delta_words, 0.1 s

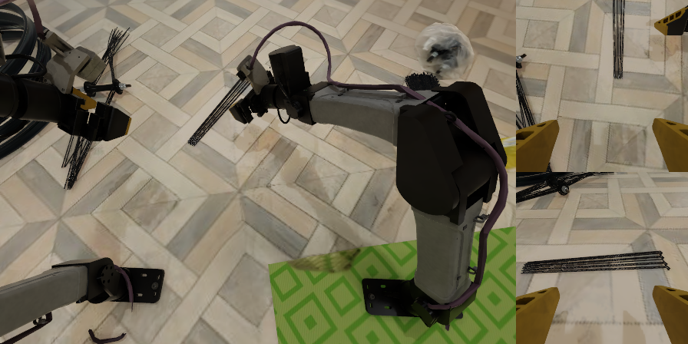R -43 458 436, -70 51 50, 57 -1 82, 94. L -303 329 275, 27 83 49, 88 0 -48, 93. Camera 553, -1 91 40, 100 1 0

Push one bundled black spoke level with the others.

R right 12 up 35 near 16 tipnear 2 ccw 1 open 1 L right 0 tipaway 0 open 1
